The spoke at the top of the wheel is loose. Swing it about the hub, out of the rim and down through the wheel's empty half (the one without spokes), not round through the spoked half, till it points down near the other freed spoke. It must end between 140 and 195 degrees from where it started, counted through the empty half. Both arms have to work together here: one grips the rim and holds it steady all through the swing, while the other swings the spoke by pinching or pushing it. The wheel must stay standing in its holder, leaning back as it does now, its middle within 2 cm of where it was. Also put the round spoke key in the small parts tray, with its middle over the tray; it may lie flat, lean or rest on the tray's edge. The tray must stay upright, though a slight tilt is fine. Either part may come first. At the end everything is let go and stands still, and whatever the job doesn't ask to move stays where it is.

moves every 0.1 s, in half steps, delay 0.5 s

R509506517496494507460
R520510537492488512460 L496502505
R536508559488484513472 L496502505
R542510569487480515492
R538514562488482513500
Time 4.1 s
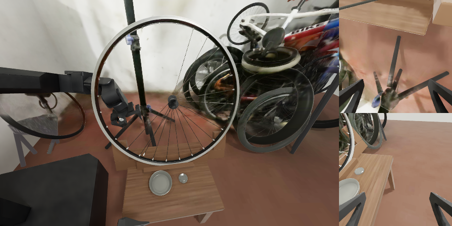C541 R491612255588539527528502404099e385622212 L455612364528596506409529472099e379566405

R537520555487484515500
R536524561486482519500
R536520559487482515500
R538518560487484515500
R535528563486482519500
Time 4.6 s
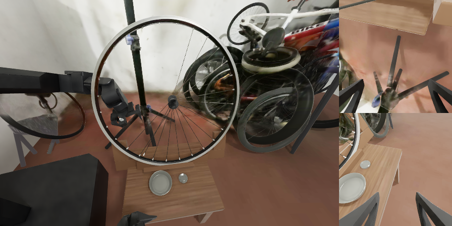C541 R497616267578553533539498408056e396621215 L455612364528596506409529472099e379566405

R535524563488482517500
R533524564490482518500
R531530570488482519500
R530530566488484519500
R531528570488482517500
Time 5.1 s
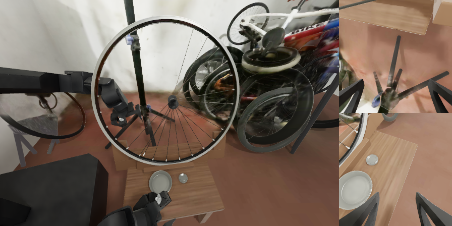C541 R504622279564569535552495415056e412617221 L455612364528596506409529472099e379566405

R530532566488482519500
R527534563488484519500
R518520543492490512500
R512520537495490511500
R510520535495490509500
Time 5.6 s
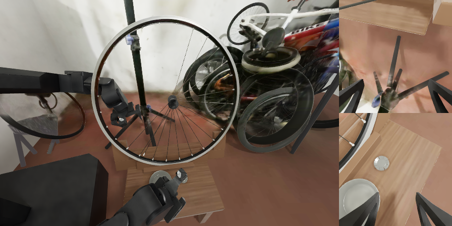C541 R512628292548581535564496424056e428610228 L455612364528596506409529472099e379566405

R514514538493490508500
R510506536496492507500
R508506530496494505500
R505508525496494505500e526472510
R506506523497492503500e526472510
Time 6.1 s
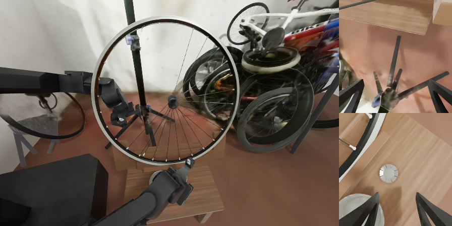C541 R517635301534588533571498430056e439602235 L455612364528596506409529472099e379566405

R510502516496492501500
R514504510495496503500
R510504514
R506498514
R497496516
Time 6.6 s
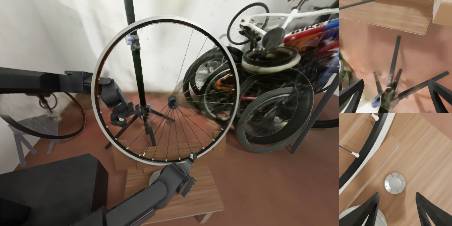C541 R517637307528590532575501434056e445596239 L455612364528596506409529472099e379566405

R498494512
R498494512
R498494512
R500494513
R499494510
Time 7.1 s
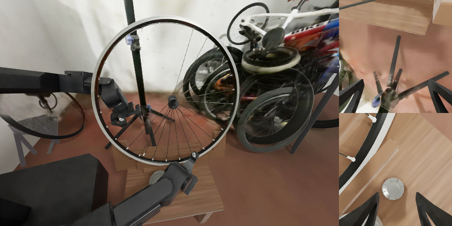C541 R520639307526592531575501434056e448593241 L455612364528596506409529472099e379566405

R502496507
R502496501
hold
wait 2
R499512502
R498524506
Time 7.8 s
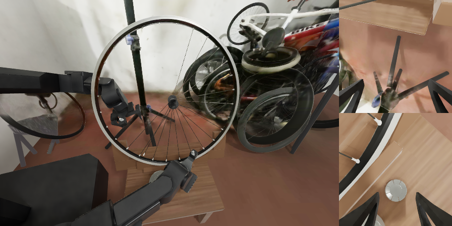C541 R520638309526591531576500435056e448593242 L455612364528596506409529472099e379566405

R495532503
R493532502
R498526499
R498524499
R498518499
R498512501
R499508502
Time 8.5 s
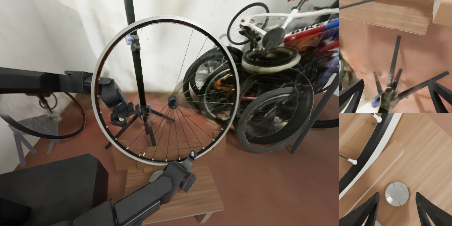C541 R519642309527591532576500435056e448593242 L455612364528596506409529472099e379566405

R498506499e507492498
R496506499
R498508493
R504508487498500501477
R504506489499502502477
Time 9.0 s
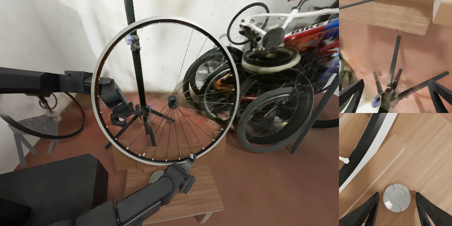C541 R520645309527591531576500435056e448592243 L455612364528596506409529472099e379566405

R501506490499502504486
R500506492499502502495
R500506492499502502495
R500506492499502502495
R500486492499502502505
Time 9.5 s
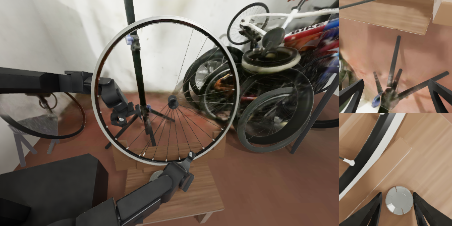C541 R519645311526591532577500436039e449591243 L455612364528596506409529472099e379566405

R500464494
R498426499
R491398514508498494500
R461426517512496489500
R435466507512496489500
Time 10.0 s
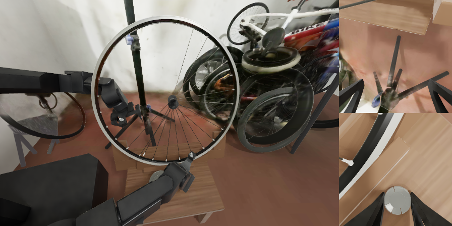C541 R519645310525592530576501436039e449591242 L455612364528596506409529472099e379566405

R418500496511496493500
R440500496510498495500
R460482502509498492500
R465476504509498492500e478518477
R461484505508498494500e476520476
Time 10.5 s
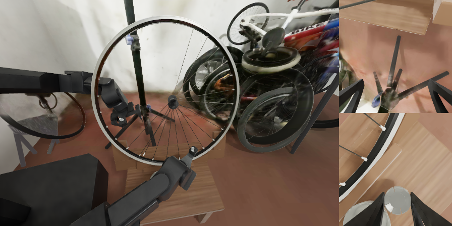C541 R514631307527591530576499435039e445595238 L455612364528596506409529472099e379566405

R458500500504496495500
R462498507503496497500
R469492512503496497500
R476490509504498495500
R474494509506498495500
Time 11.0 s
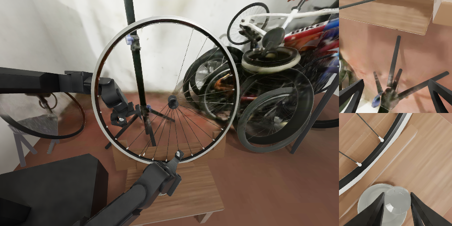C541 R504632304529589534576501435039e436605232 L455612364528596506409529472099e379566405

R470498508505496497500e488508484
R473498506e491506483
R479492506
R484492512
R485494514
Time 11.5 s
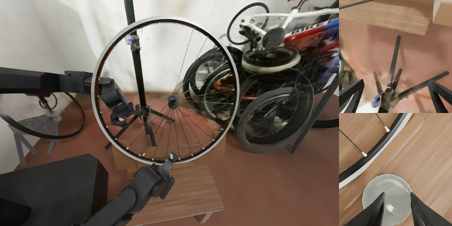C541 R499633303530589535576500434039e433607229 L455612364528596506409529472099e379566405

R485494514
R485494514
R485494514
R488496511
R493498508
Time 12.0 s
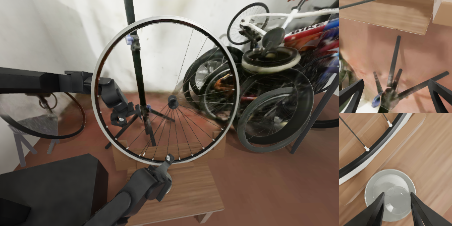C541 R497633302531588535576500435039e431608227 L455612364528596506409529472099e379566405

R496498507
R496498507
R496498505
hold
hold
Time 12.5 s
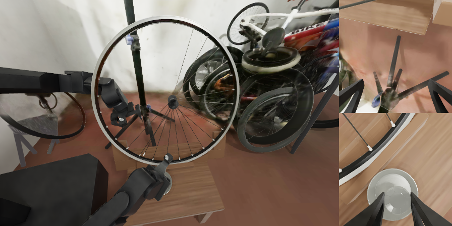C541 R496633303531588536576500435039e431608227 L455612364528596506409529472099e379566405

hold
hold
R499520504 L500500500492498498460
R498538508 L501498502483498495460
R494554505 L497500510473494494460e468484515
